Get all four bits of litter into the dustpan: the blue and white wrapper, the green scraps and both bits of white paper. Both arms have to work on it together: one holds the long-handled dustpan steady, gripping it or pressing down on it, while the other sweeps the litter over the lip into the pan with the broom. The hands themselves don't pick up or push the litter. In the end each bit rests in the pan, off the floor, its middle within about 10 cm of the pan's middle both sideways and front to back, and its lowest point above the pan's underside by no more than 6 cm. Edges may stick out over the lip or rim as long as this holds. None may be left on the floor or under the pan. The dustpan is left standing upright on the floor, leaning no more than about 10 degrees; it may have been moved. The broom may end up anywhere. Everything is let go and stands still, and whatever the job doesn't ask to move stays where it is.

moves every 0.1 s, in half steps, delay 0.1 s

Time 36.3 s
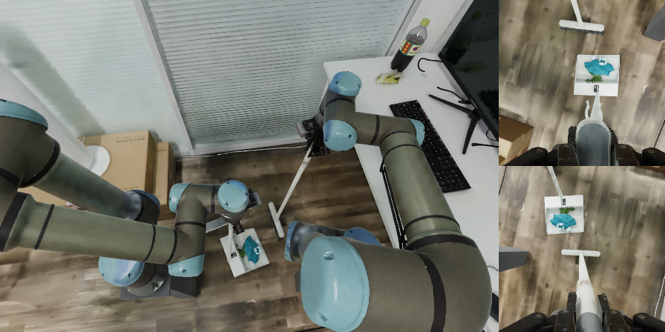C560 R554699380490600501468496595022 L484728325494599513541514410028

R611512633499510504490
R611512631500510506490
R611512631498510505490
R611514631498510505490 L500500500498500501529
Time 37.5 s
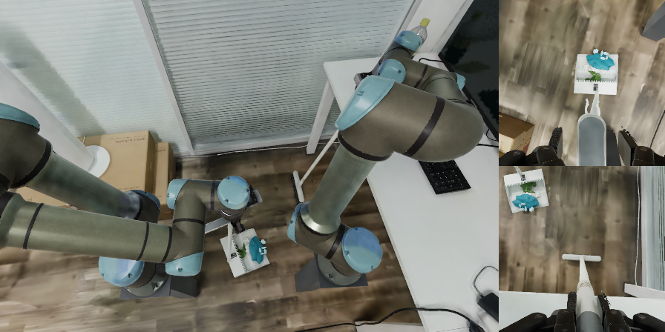C560 R605708435481598501482496598022 L484719324494599512541514410056

R504506501 L506436492
R502502499500500500535 L502472495
R500502500500500500535 L501488497
R500502500500500500535
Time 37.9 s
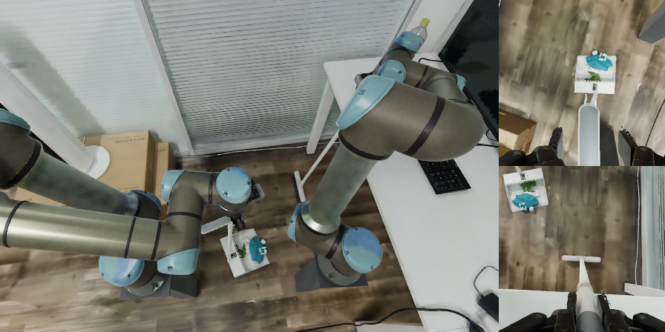C560 R606709436481598501482495598031 L485709322494599513541514410056

R500502500500500500525
R502486499498500501513
R506472498
R510440499
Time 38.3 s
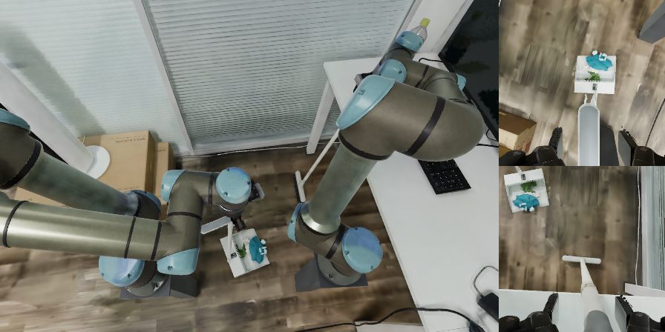C560 R606707435480598500482496598057 L485709322494599513541514410056

R515420499
R515404501
R517406500
R513428500
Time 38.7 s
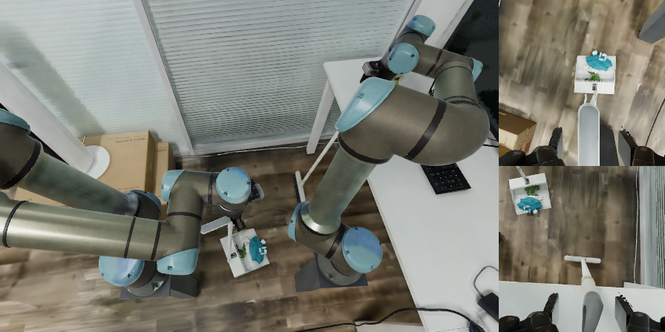C560 R609692435480598500482496598057 L485709322494599512541514410056

R508452499
R504478499
R503488501
R502496499
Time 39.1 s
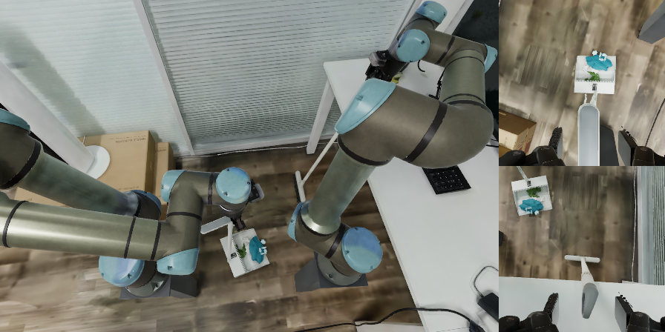C560 R610686435480598500482496598057 L485709322494599512541514410056

hold
hold
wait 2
R500504500502502499494 L499506498
R499506503501504497494 L497512497503498501500
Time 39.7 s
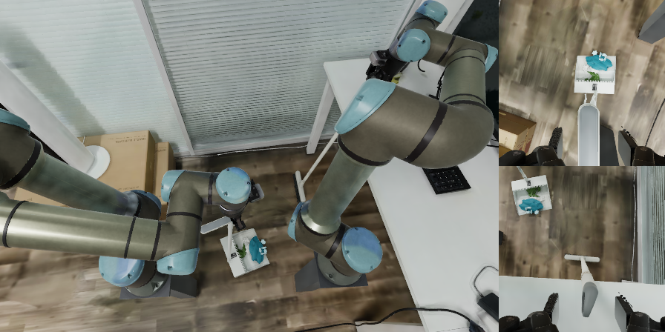C560 R610686435481598500482496598057 L485709322494599512541514410056

R498516505500508494494 L493530498
R494524506499510490500 L492544503
R490552508499512490500 L494562506
R488572508501512489500 L495568510
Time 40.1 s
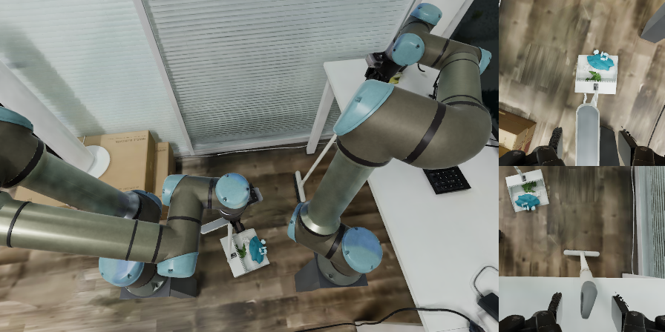C560 R609689436485599501487497599051 L484715322494599513542515410056

R487586506500506494500 L495562510
R486586503 L496550508
R490568501 L498534505
R492550501 L498526505
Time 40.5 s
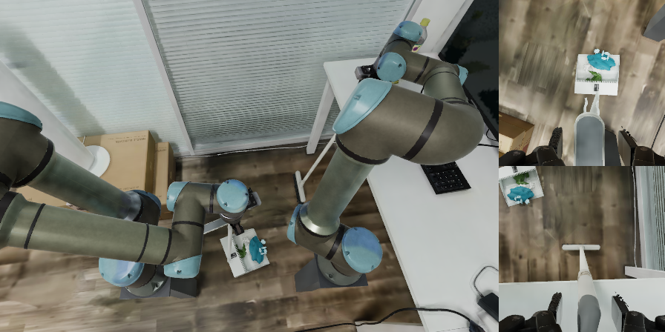C560 R608703437489599502491497600051 L483725323494599513542515410056

R496530501 L498516505
R496522501 L499514503
R496510501500500500460 L499508503500500500460
R496506501500500500460 L499504503500500500460
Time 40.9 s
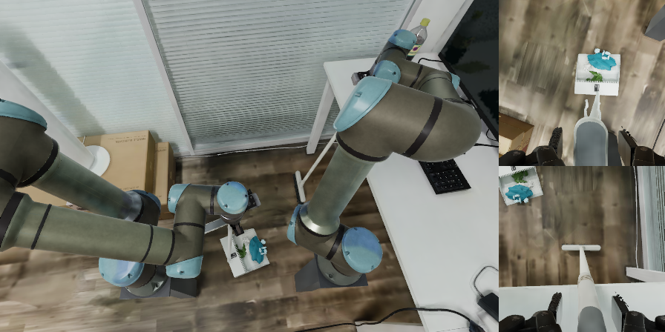C560 R607709437489599502490497599050 L483728324494599513542515410056

R498504501500500500460 L499500503500500500460
R498502501500500500466 L500500500500500500461
R498502501500500500478 L500500500500500500471
R498502501498500501478 L500500500500500500471
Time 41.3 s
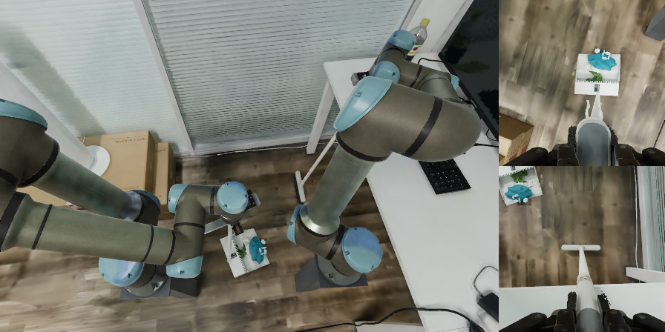C560 R607709437489599502491497599022 L483728324494599513542515410028

R498502501498500501478 L500500500500500500471
hold
hold
hold
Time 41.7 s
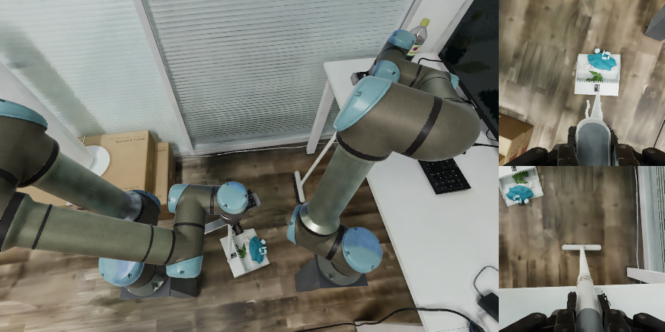C560 R607709437489599502491497600022 L483728324494599513542515410028

hold
hold
R480488496501500497490
R459474493502500495490
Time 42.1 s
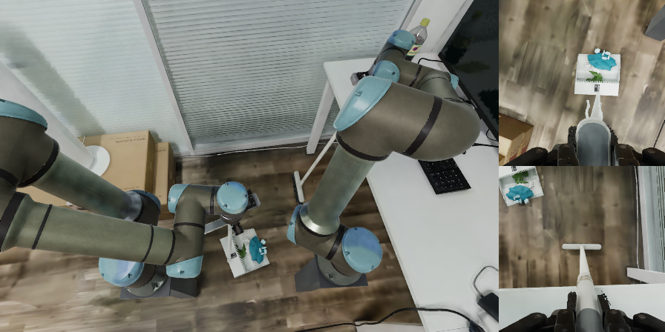C560 R606709437489599501491498600022 L483728324494599513542515410028

R436458467502498493490
R428454444502496493490
R409468402502490495490
R395482380502486495490
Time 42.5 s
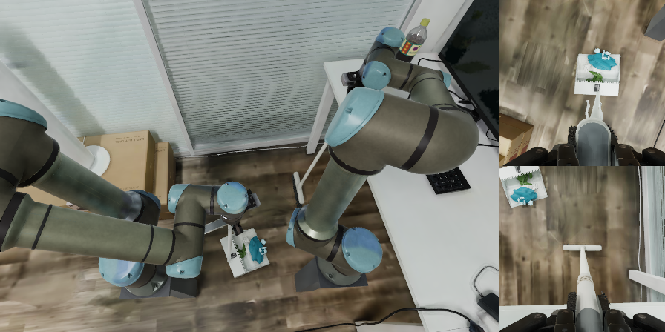C560 R595703429493600502489497599022 L483728324494599513542515410028

R387492361502484495490
R387492363501484496490
R387494363501486497490
R387494363501486497490
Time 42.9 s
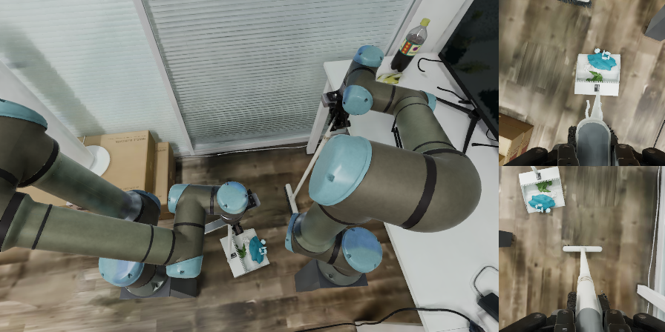C560 R574702405495600502479497598022 L483728324494599513542515410028

R389496361503486497490
R391496360502484495490
R391496360502484495490
R392496359502486495490
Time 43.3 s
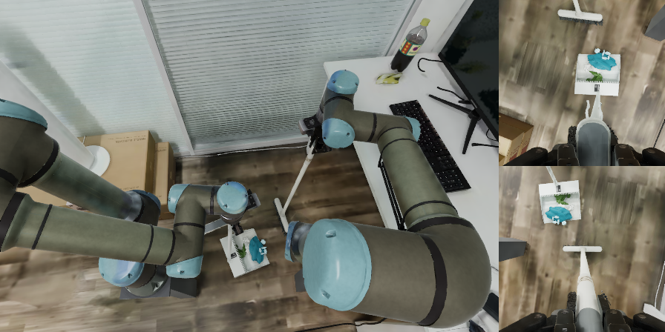C560 R554702379497600502470497595022 L483728324494599513542515410028

R407496376501488497490
R418498391501490497490
R445498426502492499490
R462498450
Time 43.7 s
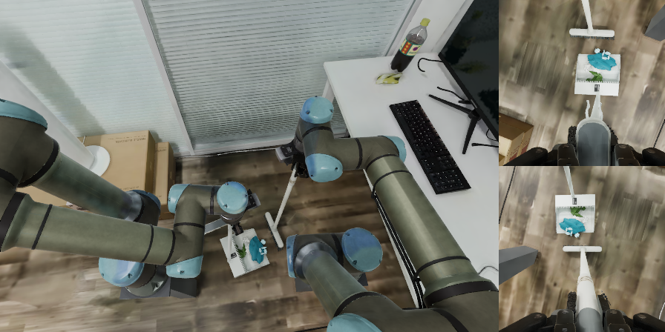C560 R537701356499600503462497593022 L483728324494599513542515410028

R485498482
R493498492
hold
hold
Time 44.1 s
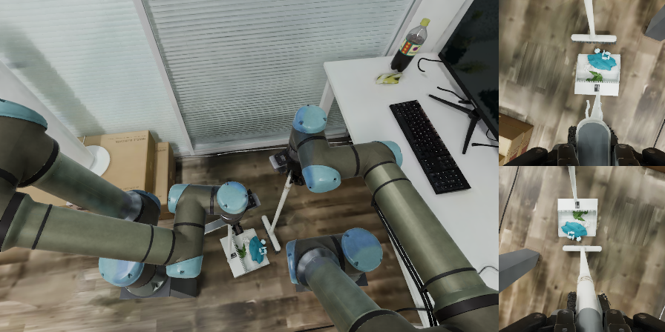C560 R534701352499600503461497592022 L483728324494599513542515410028

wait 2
R506506504498498501490
R511516507497498503490
R501528502
R485534494
R463522485
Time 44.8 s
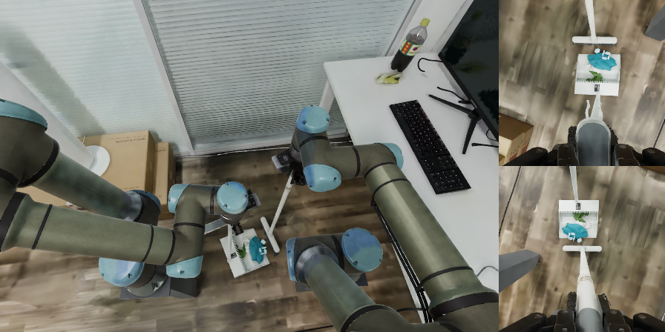C560 R534704353498600502460497592022 L483728324494599513542515410028

R453510480
R446500478
R449500480
R467492484501510502490
